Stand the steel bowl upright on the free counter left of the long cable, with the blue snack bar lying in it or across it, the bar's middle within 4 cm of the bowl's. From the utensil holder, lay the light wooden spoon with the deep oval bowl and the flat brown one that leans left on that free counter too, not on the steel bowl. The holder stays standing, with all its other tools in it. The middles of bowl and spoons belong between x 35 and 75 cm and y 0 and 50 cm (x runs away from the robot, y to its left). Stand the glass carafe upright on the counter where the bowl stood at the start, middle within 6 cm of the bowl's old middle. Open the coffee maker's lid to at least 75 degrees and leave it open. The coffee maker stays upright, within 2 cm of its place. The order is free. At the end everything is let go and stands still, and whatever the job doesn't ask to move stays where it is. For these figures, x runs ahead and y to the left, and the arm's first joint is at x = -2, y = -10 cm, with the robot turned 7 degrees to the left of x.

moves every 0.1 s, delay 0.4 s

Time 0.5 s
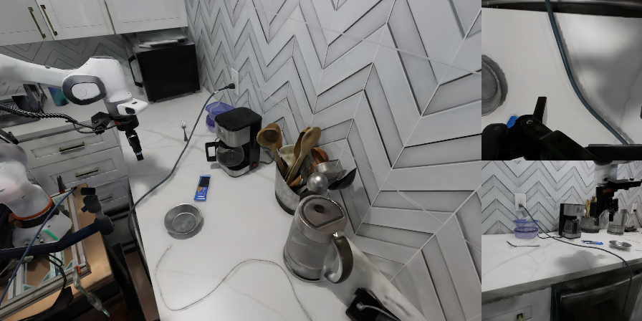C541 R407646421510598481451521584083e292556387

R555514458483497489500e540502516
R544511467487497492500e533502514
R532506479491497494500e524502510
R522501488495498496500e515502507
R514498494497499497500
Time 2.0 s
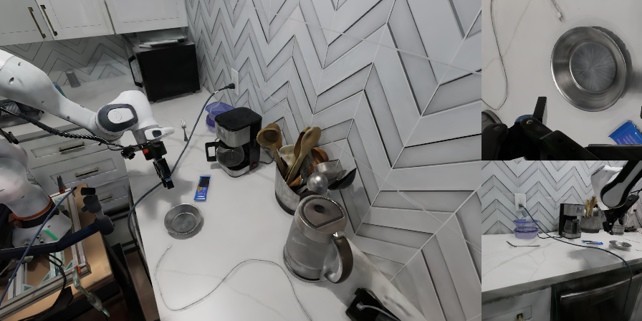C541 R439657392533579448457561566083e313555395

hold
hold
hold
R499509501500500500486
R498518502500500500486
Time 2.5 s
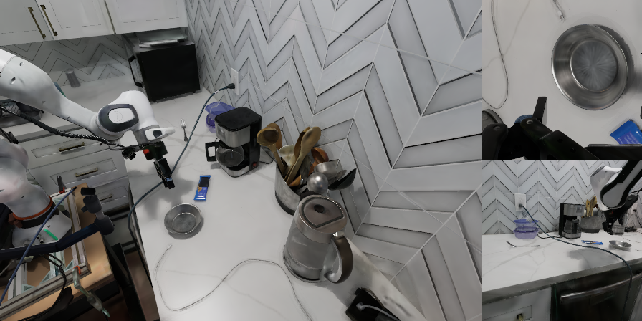C541 R439657393533579448457562566083e313555396

R496531505500500500470
R494541506500500501480
R494547505501500501465
R495548503501500501474
R498542498501500500478
R501536493500501500488
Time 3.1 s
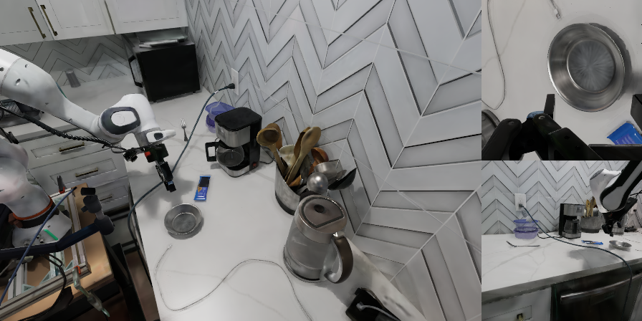C541 R439662393534578448458562566064e316556397

R502526491500501500495
R503518491
R503511493
R504506494
R503502496
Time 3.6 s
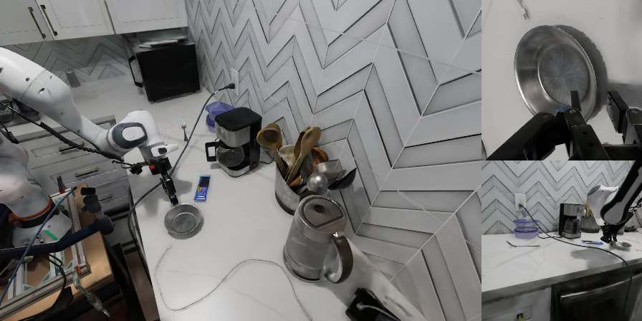C541 R439677393533579448457562566027e324558401

R502500497
R502500498
R502499498
R501499498
hold
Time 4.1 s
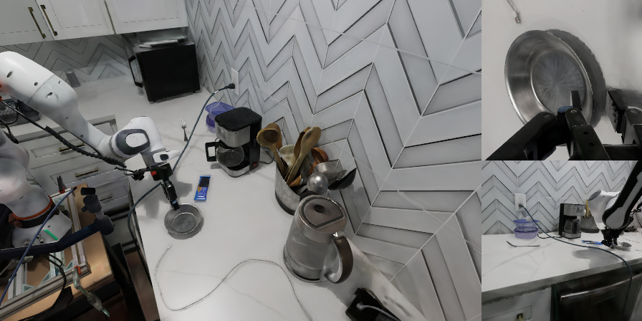C541 R439682392532579448458562566026e327559402

R500500500500500500473
R500500501500499500473
R500500502500499500477
R499500502500500500487
hold
R498501501
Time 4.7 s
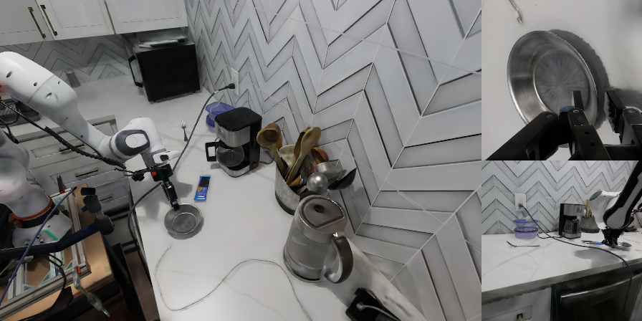C541 R440681391533579448458562567018e327559402

hold
hold
hold
hold
hold
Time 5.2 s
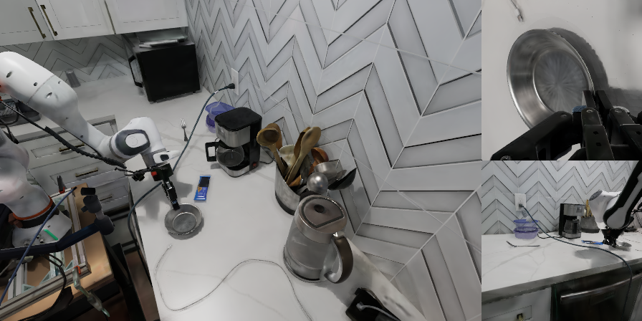C541 R440681391533579448458562566004e327559402

R498490500
R498480500
R498462500
R498445499
R498439498
R496440498
R495457498
R494473498500498503496
R494486498499498503496
R495492498499499503496
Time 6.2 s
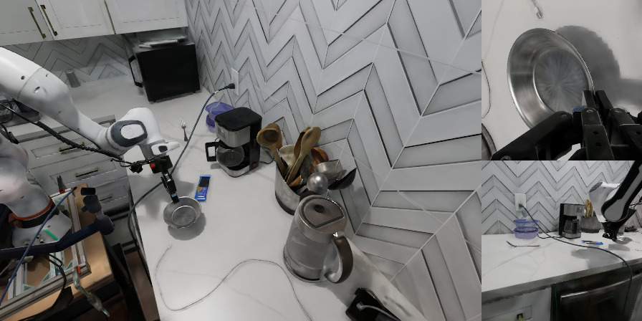C541 R441670392534578448460562567004e322557400

R495494498499499503496
R495494498499499503496
R496494499
R498494499
R499495499
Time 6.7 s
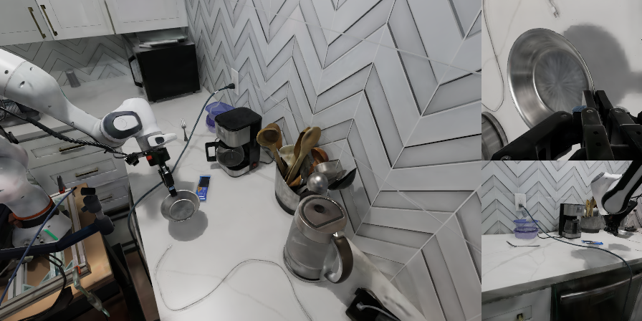C541 R441663391534578448460562567004e317556397

R500497499
hold
hold
hold
hold
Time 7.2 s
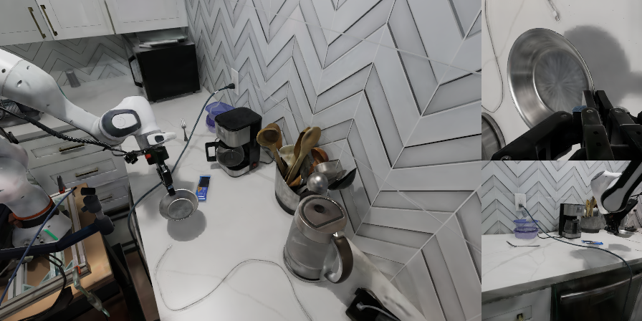C541 R440661392533579448457561566004e316556397

hold
hold
hold
hold
hold
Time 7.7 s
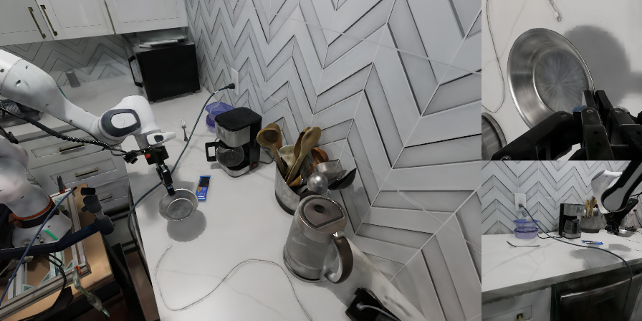C541 R440661391533579448458562566004e315556397

hold
R495502509
R489502519
R482502530
R476501537
R471499541
R469497542
R468496541
R468496540501502498496
R469496539501502498496
